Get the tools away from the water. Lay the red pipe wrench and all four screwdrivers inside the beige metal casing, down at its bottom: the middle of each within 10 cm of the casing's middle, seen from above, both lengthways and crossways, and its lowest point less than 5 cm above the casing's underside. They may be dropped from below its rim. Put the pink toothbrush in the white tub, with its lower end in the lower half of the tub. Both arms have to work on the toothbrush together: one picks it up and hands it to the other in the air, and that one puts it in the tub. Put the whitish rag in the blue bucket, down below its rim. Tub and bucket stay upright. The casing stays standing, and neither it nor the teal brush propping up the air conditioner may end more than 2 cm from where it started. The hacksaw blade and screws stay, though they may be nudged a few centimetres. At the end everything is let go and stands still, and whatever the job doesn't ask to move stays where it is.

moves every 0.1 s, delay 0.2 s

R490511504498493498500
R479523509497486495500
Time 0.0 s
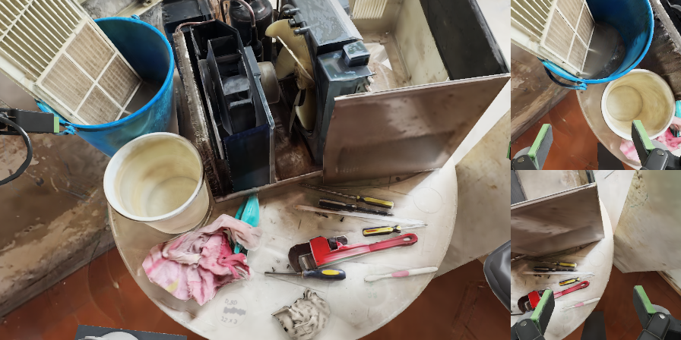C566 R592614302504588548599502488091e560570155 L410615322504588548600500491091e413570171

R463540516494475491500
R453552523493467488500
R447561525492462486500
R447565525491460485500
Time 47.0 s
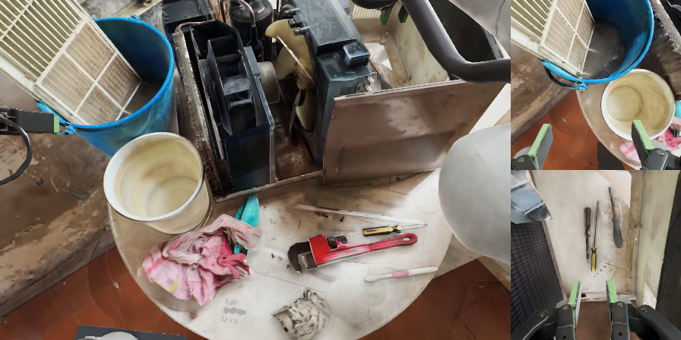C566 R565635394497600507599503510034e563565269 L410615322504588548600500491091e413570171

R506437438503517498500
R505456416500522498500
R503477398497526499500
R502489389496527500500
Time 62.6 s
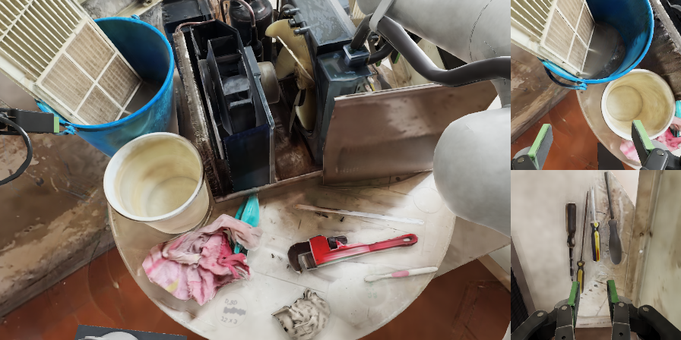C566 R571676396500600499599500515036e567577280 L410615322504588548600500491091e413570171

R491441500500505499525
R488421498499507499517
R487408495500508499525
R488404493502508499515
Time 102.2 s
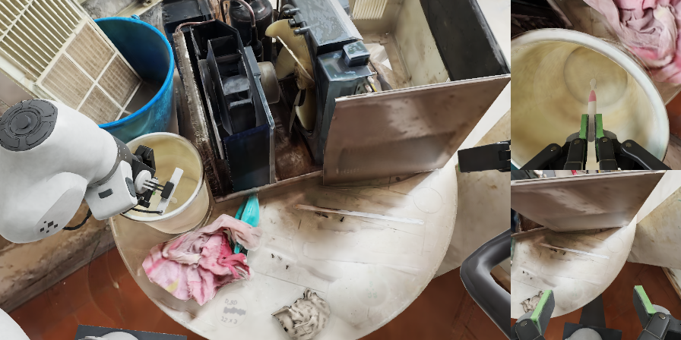C566 R575614300497594535600501507091e566568157 L439674317507598517463518409011e386551216

L502506504499500501525e501498514
L503502503499500500525
L503500504500500500524
L503499505500500500515
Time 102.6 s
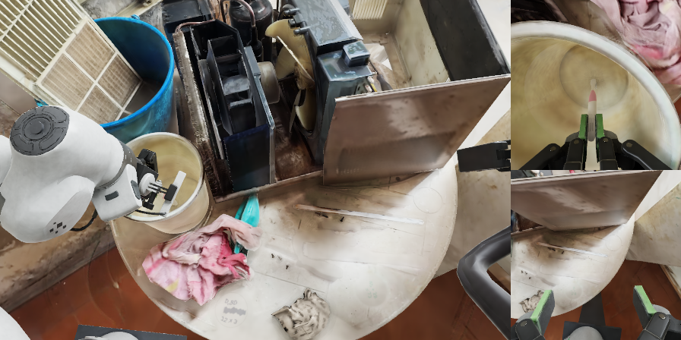C566 R575614300498594534600500506091e566567158 L438677317506598516463517409022e388549221

L502499504500500500506
L502499504
L500500502
hold
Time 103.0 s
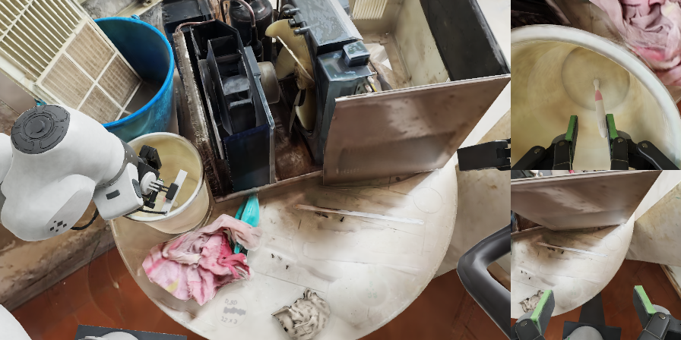C566 R575614300498594534600500506091e565567158 L439677318507598517463518409037e388549221

hold
hold
hold
hold
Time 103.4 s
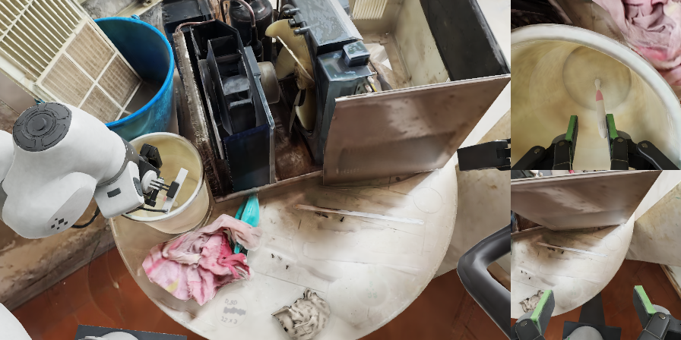C566 R575614300498594534600500506091e565567158 L439677318507598516463518409037e388549222

hold
hold
hold
hold
L499484497
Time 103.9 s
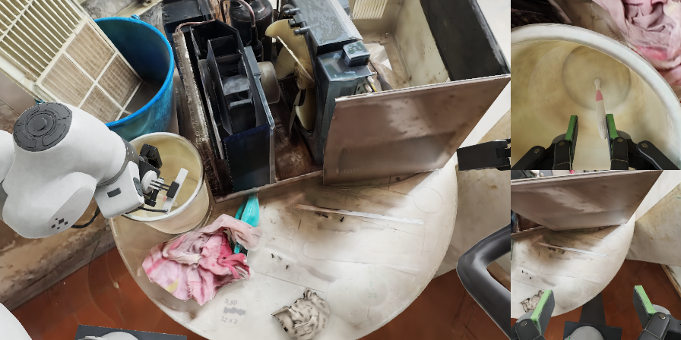C566 R575614300498594534600500506091e565567158 L439677318507598516463518409037e387550221

L498468494
L498442489
L501422484501499499500
L521430469500491497507
L539447454499484496507
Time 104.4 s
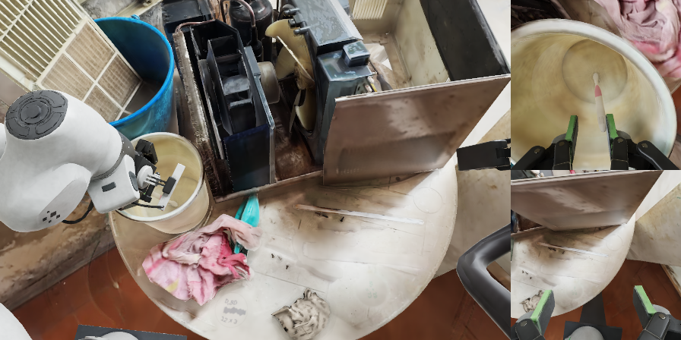C566 R575614300498594534600500506091e565567158 L438667318503599515462515409037e383553215

L556479443498479496514
L567505438496476498509
L571523437494474499515
L572530438493473499508
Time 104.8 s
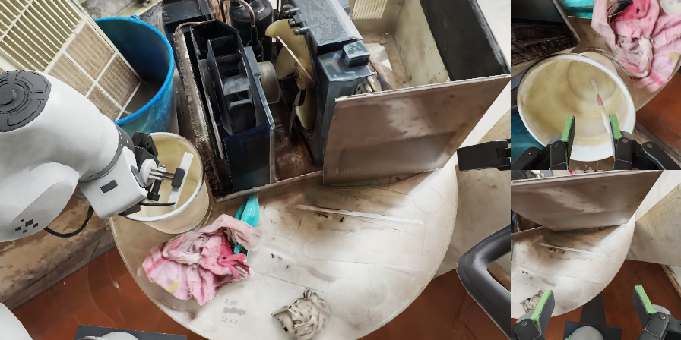C566 R575614300498594534600500506091e565567158 L451653306504599516480516403051e377558206

L572531442494472499514
L573531445494472499507
L573532446494472499513
L574532448494472499507
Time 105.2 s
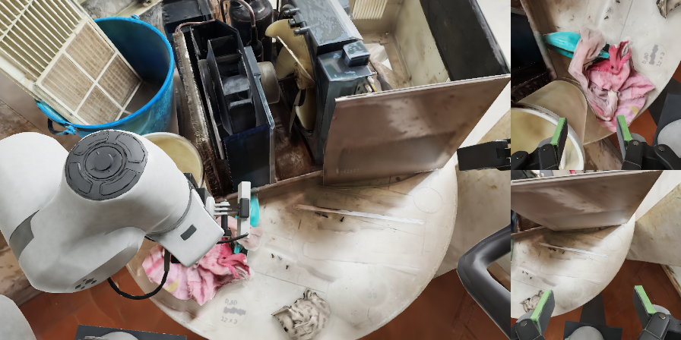C566 R575614300498594534600500506091e565567158 L472660287501599511507511401066e383554211

L575530449494472499513
L577530449493472499507
L576534450493472499512
L575538451493473500506
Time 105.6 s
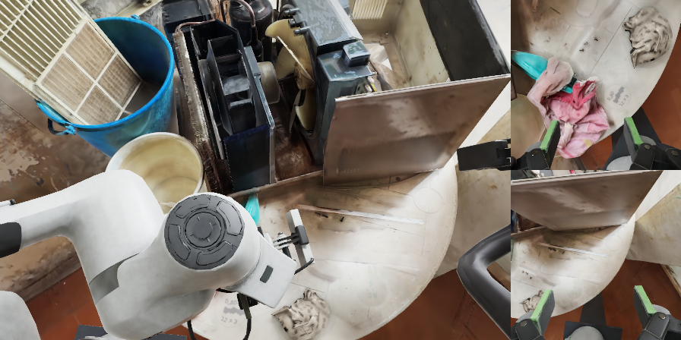C566 R575614300498594534600500506091e565567158 L492667271500600507534507406082e397547219

L562550460493477500507
L550560469494482500500
L532559481494488500500
L519554490495492500500
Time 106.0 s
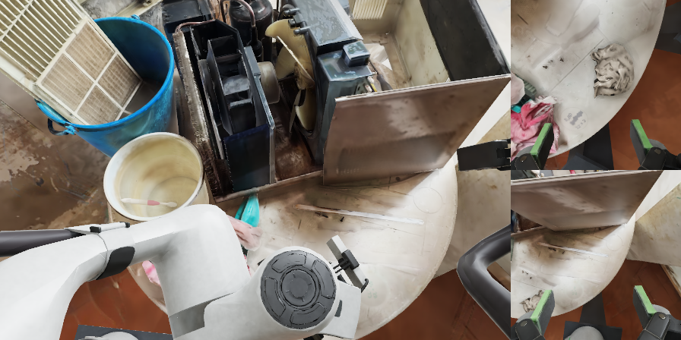C566 R575614300498594534600500506091e565567158 L509678258499600504555504416091e416544227

L511536496497495499500
L508519500499497498500
L506507502
L505500503
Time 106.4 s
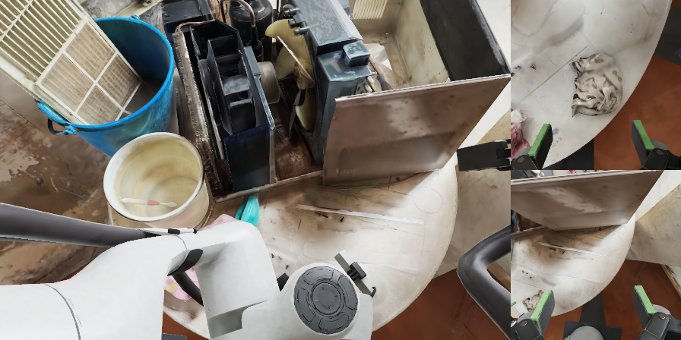C566 R575614300498594534600500506091e566567158 L513691255498600499559501420091e431545234

L503499503
L502500503
L501500502
hold
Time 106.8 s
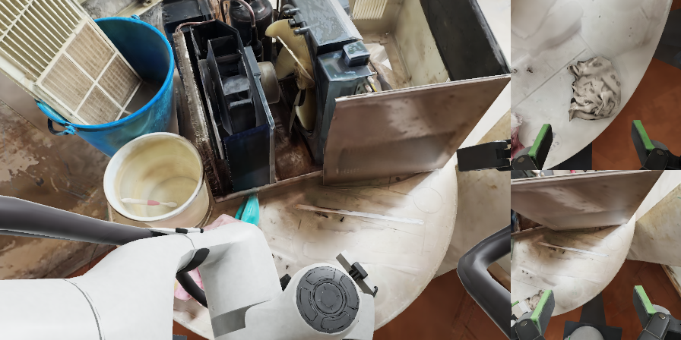C566 R575614300498594534600500506091e566567158 L514691255499600500560500420091e432546235

L498501501
L498501500
L497501500
L497501500
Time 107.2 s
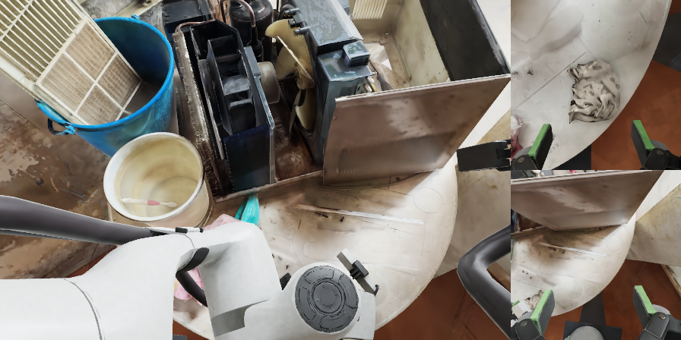C566 R575614300498594534600500506091e566567158 L515691256500600500560500420091e432546235

L498501500
hold
hold
hold
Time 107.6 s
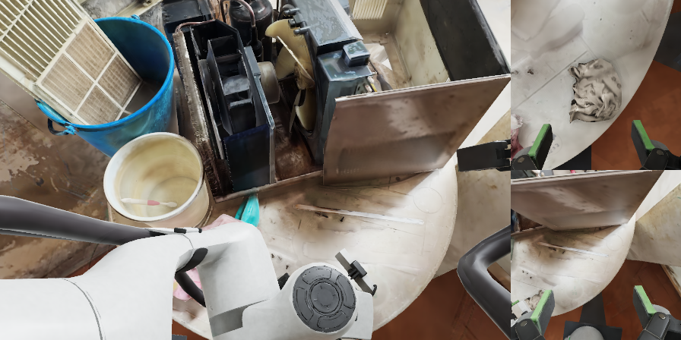C566 R575614300498594534600500506091e566567158 L514692255500600500560500420091e433546235

hold
L502507498
L504514497
L505522496
L506528495
L506531495
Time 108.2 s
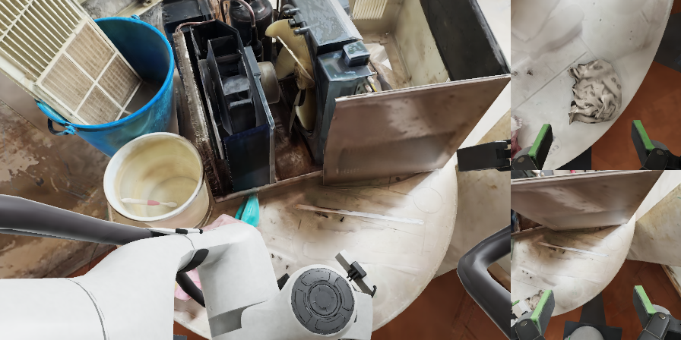C566 R575614300498594534600500506091e566567158 L514693255500600501560500420091e434546235

L505531496
L505530498
L505528500
L506528502
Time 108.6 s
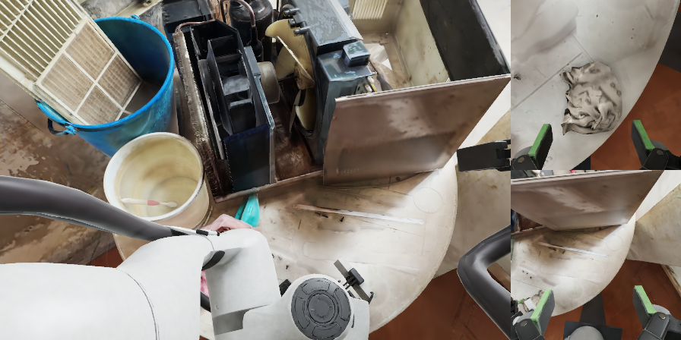C566 R575614300498594534600500506091e566567158 L515701253500600501560500420091e441548239

L506527504
L506527503
L507526503
L507519501
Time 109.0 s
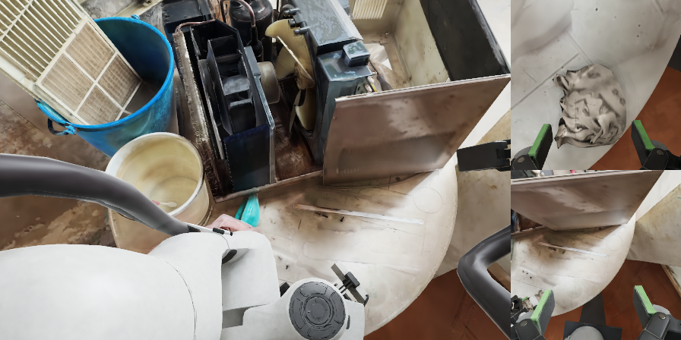C566 R575614300498594534600500506091e566567158 L514707254501600500560500420091e446551242

L507513501
L507508501500500501460
L506504502500500501460
L506503503500500501460
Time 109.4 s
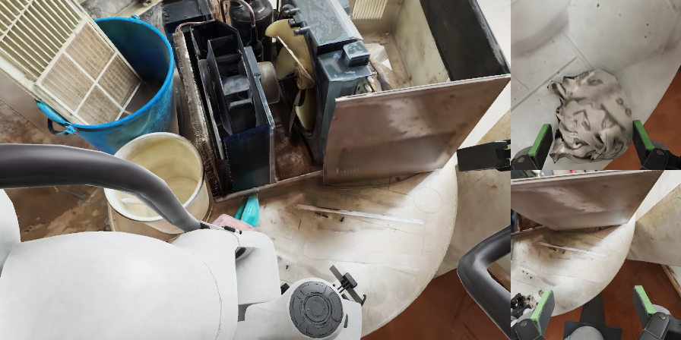C566 R575614300498594534600500506091e566567158 L514712253500600499560499420087e451553245

L504504502500500501460
L501505501500500502460
L500504500500500502460
L499504500500500502460
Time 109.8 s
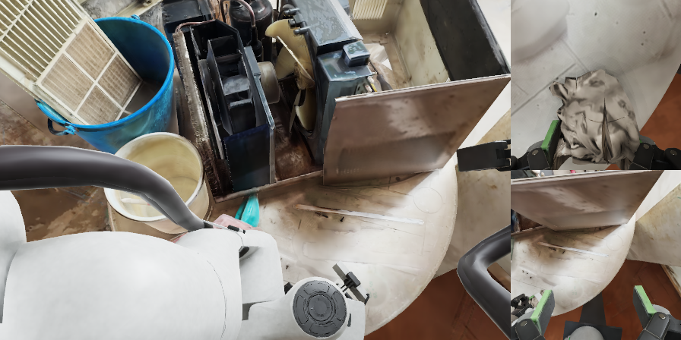C566 R575614300498594534600500506091e566567158 L516712254501600500560500420075e451553245

L499504500
L498504500
L498504499
L498504499
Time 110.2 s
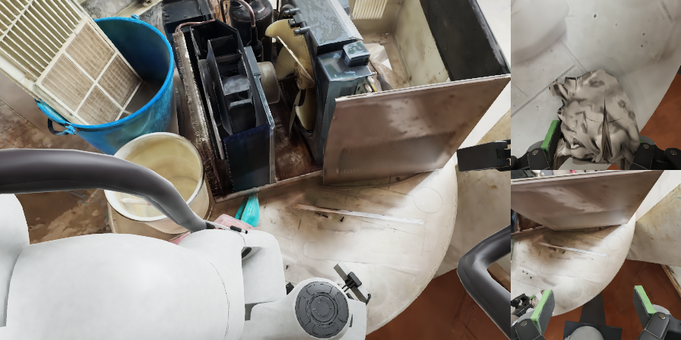C566 R575614300498594534600500506091e566567158 L516712254501600500560500420075e452554244

L498493499
L497482500
L497466499
L497450499
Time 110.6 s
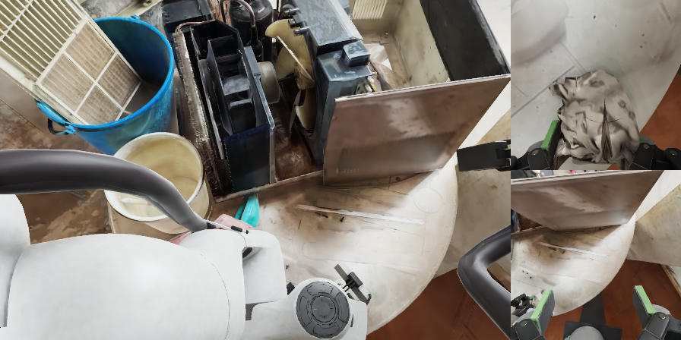C566 R575614300498594534600500506091e566567158 L517711254500600500560500420074e450553244

L495437499499501500460
L492430501500501500460
L490445501500501500460
L488463501500502500460
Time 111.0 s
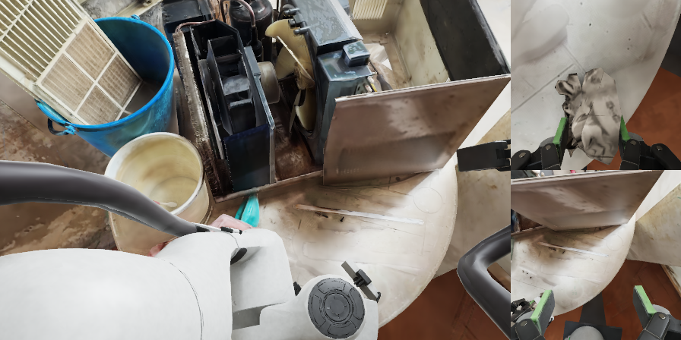C566 R575614300498594534600500506091e566567158 L519702254499600500561500421054e445550240

L487481500499502500460
L486493499499501501460
L487497499499501501460
L488497499499501501460
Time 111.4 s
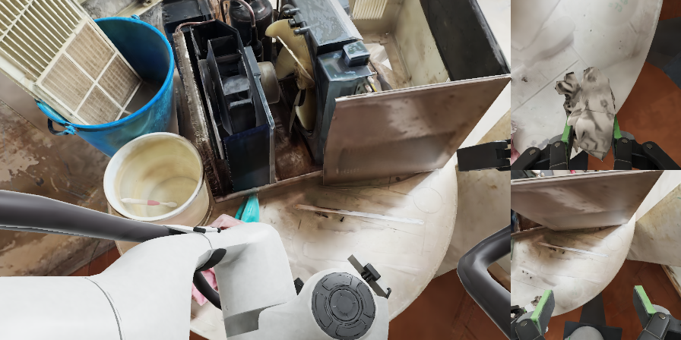C566 R575614300498594534600500506091e566567158 L519691254500600501560501420043e435546235

L490496500
L493495500
L496495500
L499496500
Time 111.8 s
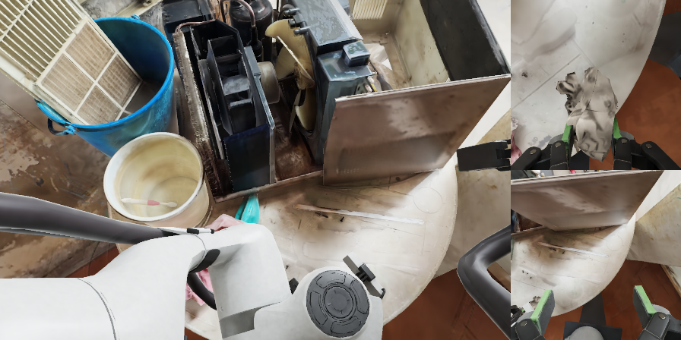C566 R575614300498594534600500506091e566567158 L516691254499600500560500420043e434546235

L500498499
hold
L501502500
L501502500
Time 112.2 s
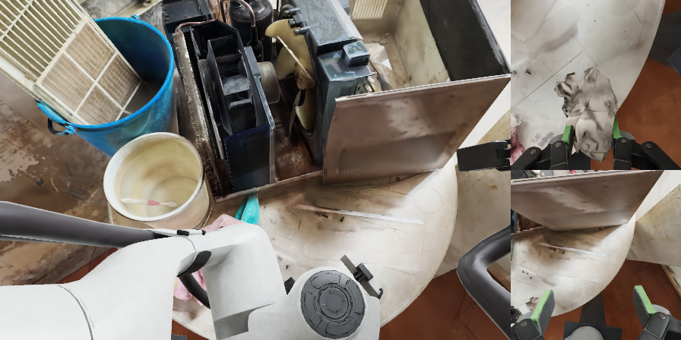C566 R575614300498594534600500506091e566567158 L516690254499600500560501420043e432546234

L502502500
L502502500
L502502500
L502502500
L502502500
L502502500
L502502500
L502501500
L503500500
L503500501
L503499501
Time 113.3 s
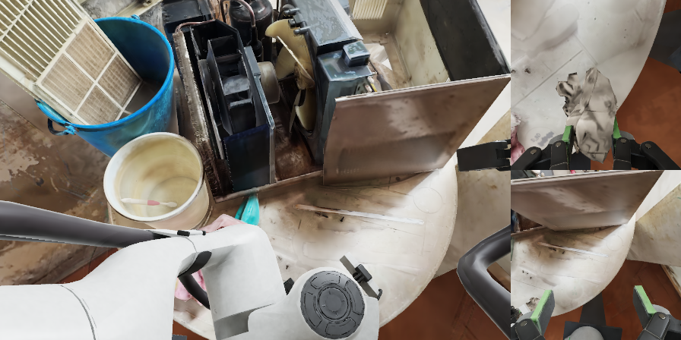C566 R575614300498594534600500506091e566567158 L515690254499600500560501420042e432546234

L502500501
hold
hold
hold
hold
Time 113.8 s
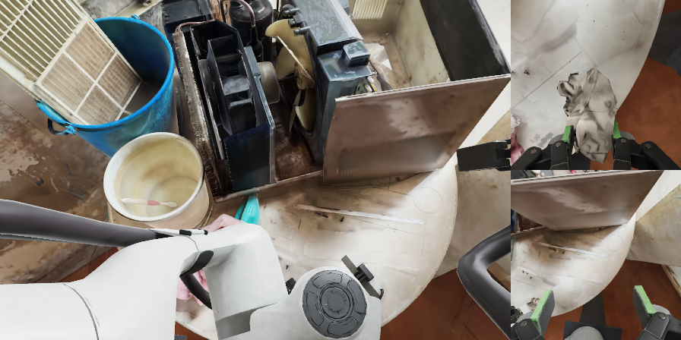C566 R575614300498594534600500506091e566567158 L516690254499600500560501420042e432546234

hold
hold
hold
hold
hold
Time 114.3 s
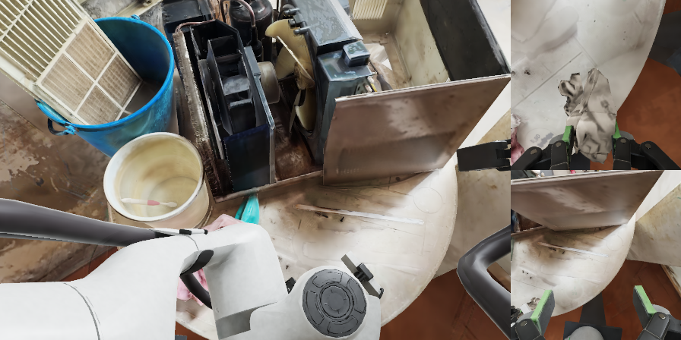C566 R575614300498594534600500506091e566567158 L516690254499600500560500420042e432546234

hold
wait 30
L495484501500494500490
L490467502500488500490
L479443507500480500490
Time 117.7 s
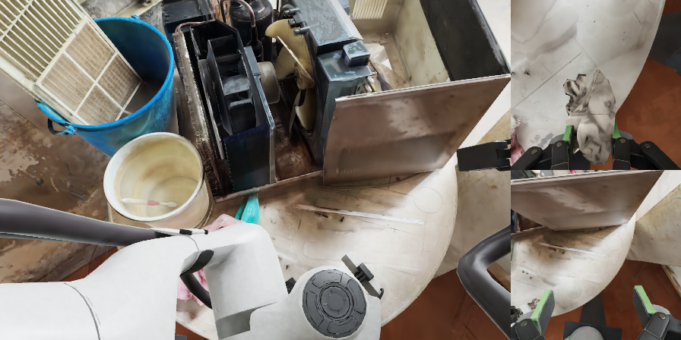C566 R575614300498594534600500506091e566567158 L516690254499600500560500420041e430545233

L469422510499473500490
L457412516500469499490
L448409521500466498490
L438419529500465498490
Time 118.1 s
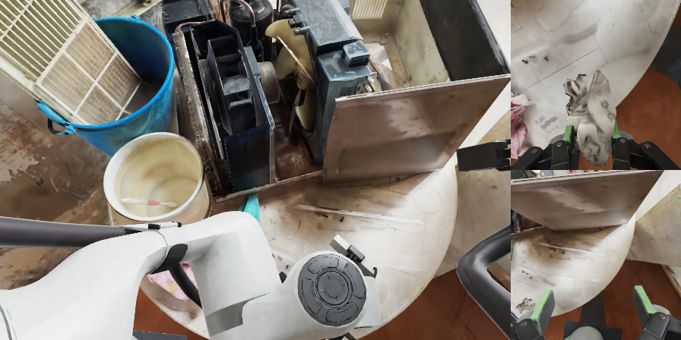C566 R575614300498594534600500506091e566567158 L512675259498600500577502436041e418545227

L431429535499464498490
L427441540499465499490
L426450543499466499490e460526444
L427456546499467499490e476524448
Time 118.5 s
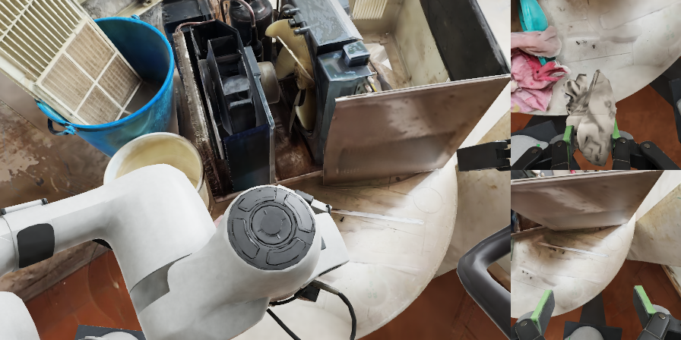C566 R575614300498594534600500506091e566567158 L495653271499600500594501467041e398548215

L427459548500468500490
L427459549500468501490
L429458549500468501490
L433458552500468501490
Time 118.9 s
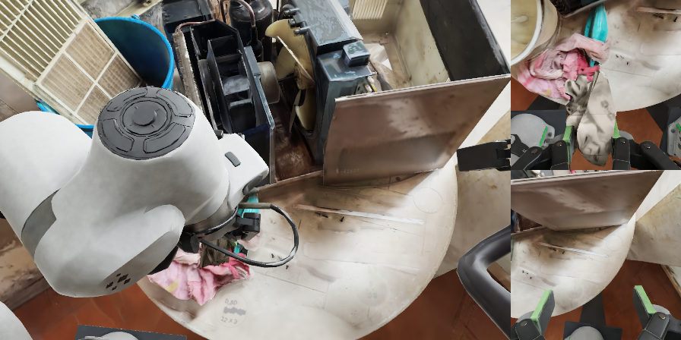C566 R575614300498594534600500506091e566567158 L474641287501600500600499501040e391553203

L436459555500469501490
L441464560500469502490
L445469564499469503490
L451476569498469504490
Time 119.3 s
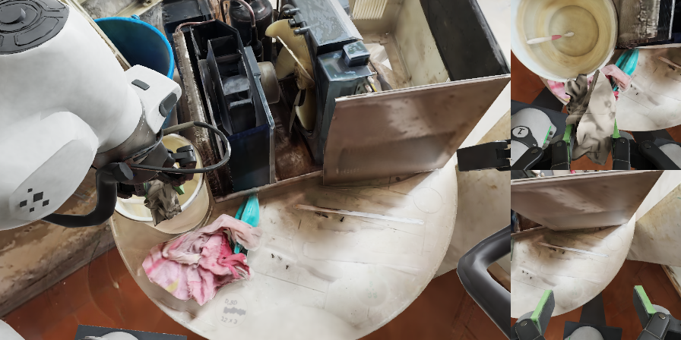C566 R575614300498594534600500506091e566567158 L457632302502600502596498529040e393554198

L456482574498470505490
L462488580498471505490
L467493585499472505490
L473499589500474505490
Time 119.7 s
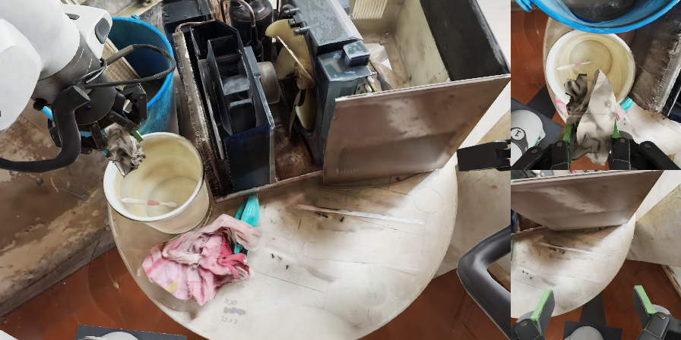C566 R575614300498594534600500506091e566567158 L439625323499600504579498561040e402549207

L476503590500475505490
L479505589501476505490
L481505587501477505490
L484503574501481504490
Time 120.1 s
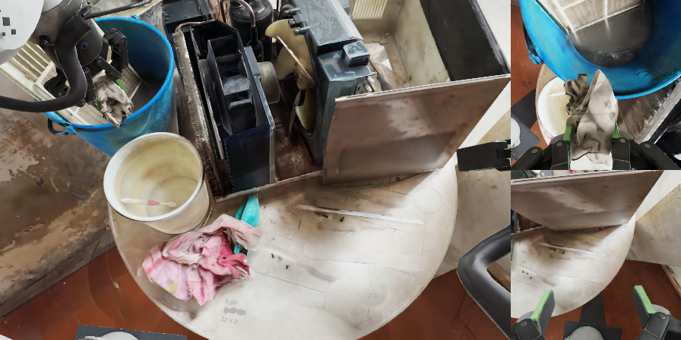C566 R575614300498594534600500506091e566567158 L432626344495600505563499578040e409545223

L487502561500485503490
L492499540500491502490
L496496524500495501490
L498493512
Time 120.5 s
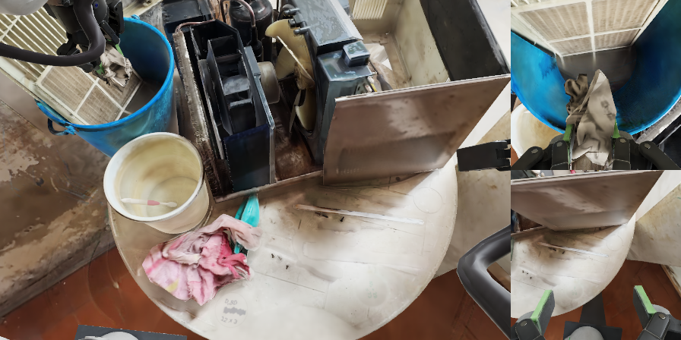C566 R575614300498594534600500506091e566567158 L428629363490599505546500589040e415544241

L498492506
L498492503
L498493502
L498495501
